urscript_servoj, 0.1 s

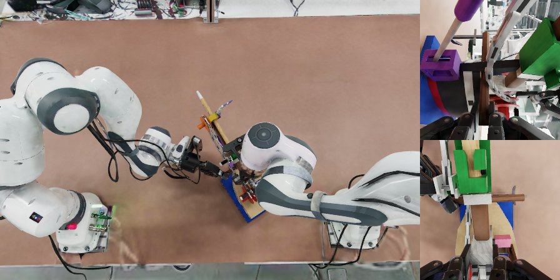R joints 20 -18 56 -147 24 131 29, 88 -116 173, -8 -3 -100, 50 -87 -1, 29. L joints -32 39 -21 -137 -115 105 91, 109 -35 105, -38 -92 -1, 0 -1 100, 13. Camera -85 18 1042, 34 0 -94, -1 -100 -1
servoj([0.3541, -0.3213, 0.9756, -2.5621, 0.4178, 2.2922, 0.4995]) # right
rq_move(168) # right
servoj([-0.5568, 0.6758, -0.3734, -2.3873, -2.0114, 1.8316, 1.5836]) # left
rq_move(217) # left

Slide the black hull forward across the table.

servoj([0.3359, -0.3011, 0.9810, -2.5426, 0.3966, 2.2877, 0.5061]) # right
rq_move(255) # right
servoj([-0.5474, 0.6568, -0.3654, -2.3998, -1.9951, 1.8236, 1.5723]) # left
rq_move(255) # left
